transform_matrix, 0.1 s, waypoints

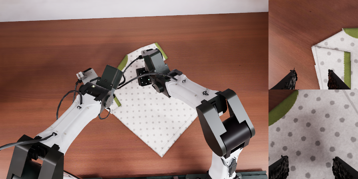R 435 -21 51, 54 28 -80, 29 -95 -14, 49. L 329 174 97, 41 31 -86, 51 -86 -6, 35. Camera 22 24 895, 37 0 -93, -3 -100 -1
right matrix: 0.794 0.289 0.535 0.435 0.157 -0.947 0.279 -0.021 0.588 -0.138 -0.797 0.051; gripper: 0.049
left matrix: 0.751 0.515 0.414 0.329 0.416 -0.855 0.308 0.174 0.513 -0.059 -0.857 0.097; gripper: 0.035

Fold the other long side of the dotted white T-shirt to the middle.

right matrix: 0.706 0.495 0.506 0.442 0.334 -0.863 0.378 -0.051 0.624 -0.098 -0.775 0.071; gripper: 0.050
left matrix: 0.779 0.541 0.317 0.347 0.494 -0.841 0.222 0.141 0.386 -0.017 -0.922 0.079; gripper: 0.034
